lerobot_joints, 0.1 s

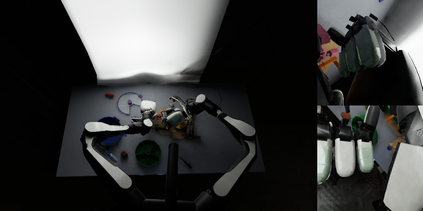R joints -19 -83 91 -108 76 -54, 424 22 110, 18 21 -96, 76 -65 0, 33, tips 44 99 66, 48 45 74, 19 76 -1, 32 72 -13, 47 73 -29. L joints 33 -74 58 89 57 -43, 445 112 30, 4 -30 -95, 99 12 1, 12, tips 16 -90 64, 20 -54 70, 9 -76 -4, 27 -74 -14, 44 -77 -30. Camera -31 42 1209, 42 2 -91, 5 -100 0
{"right_j1.pos": -19.3, "right_j2.pos": -82.7, "right_j3.pos": 90.7, "right_j4.pos": -107.5, "right_j5.pos": 76.4, "right_j6.pos": -54.2, "right_grip.pos": 34, "right_thumb_x.pos": 43.5, "right_thumb_y.pos": 99.3, "right_thumb_z.pos": 65.7, "right_index_x.pos": 48.5, "right_index_y.pos": 44.6, "right_index_z.pos": 74.0, "right_middle_x.pos": 19.3, "right_middle_y.pos": 75.9, "right_middle_z.pos": -1.1, "right_ring_x.pos": 32.2, "right_ring_y.pos": 72.2, "right_ring_z.pos": -12.9, "right_little_x.pos": 46.6, "right_little_y.pos": 72.7, "right_little_z.pos": -28.6, "left_j1.pos": 32.8, "left_j2.pos": -74.4, "left_j3.pos": 58.0, "left_j4.pos": 88.8, "left_j5.pos": 56.8, "left_j6.pos": -42.9, "left_grip.pos": 13, "left_thumb_x.pos": 15.6, "left_thumb_y.pos": -89.5, "left_thumb_z.pos": 64.0, "left_index_x.pos": 19.9, "left_index_y.pos": -53.7, "left_index_z.pos": 69.6, "left_middle_x.pos": 9.0, "left_middle_y.pos": -75.9, "left_middle_z.pos": -4.3, "left_ring_x.pos": 27.1, "left_ring_y.pos": -74.1, "left_ring_z.pos": -14.2, "left_little_x.pos": 44.3, "left_little_y.pos": -77.1, "left_little_z.pos": -29.7}

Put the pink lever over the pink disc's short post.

{"right_j1.pos": -19.2, "right_j2.pos": -82.7, "right_j3.pos": 90.7, "right_j4.pos": -107.6, "right_j5.pos": 76.5, "right_j6.pos": -54.2, "right_grip.pos": 41, "right_thumb_x.pos": 43.6, "right_thumb_y.pos": 98.6, "right_thumb_z.pos": 65.5, "right_index_x.pos": 48.5, "right_index_y.pos": 44.8, "right_index_z.pos": 73.9, "right_middle_x.pos": 19.3, "right_middle_y.pos": 75.9, "right_middle_z.pos": -1.1, "right_ring_x.pos": 32.1, "right_ring_y.pos": 72.2, "right_ring_z.pos": -12.9, "right_little_x.pos": 46.6, "right_little_y.pos": 72.7, "right_little_z.pos": -28.6, "left_j1.pos": 33.0, "left_j2.pos": -73.3, "left_j3.pos": 58.6, "left_j4.pos": 90.4, "left_j5.pos": 52.3, "left_j6.pos": -42.3, "left_grip.pos": 0, "left_thumb_x.pos": 15.6, "left_thumb_y.pos": -89.7, "left_thumb_z.pos": 64.0, "left_index_x.pos": 19.8, "left_index_y.pos": -52.8, "left_index_z.pos": 70.0, "left_middle_x.pos": 9.0, "left_middle_y.pos": -75.9, "left_middle_z.pos": -4.3, "left_ring_x.pos": 27.1, "left_ring_y.pos": -74.1, "left_ring_z.pos": -14.2, "left_little_x.pos": 44.4, "left_little_y.pos": -77.1, "left_little_z.pos": -29.6}
